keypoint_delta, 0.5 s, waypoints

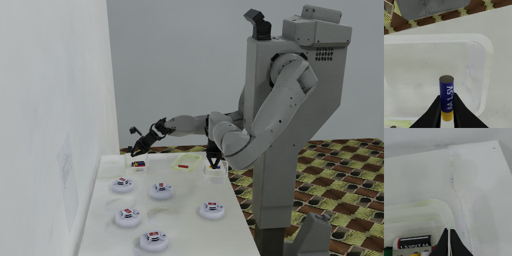R -293 836 1908, -74 67 -5, 2 9 100, 2. L 99 809 1715, 1 100 0, -10 0 -99, 13. Base. Camera 884, 0 34 94, 100 0 0

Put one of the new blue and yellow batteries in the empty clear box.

R500500499501500505501499496 L504524501501500506499500490 B500500500
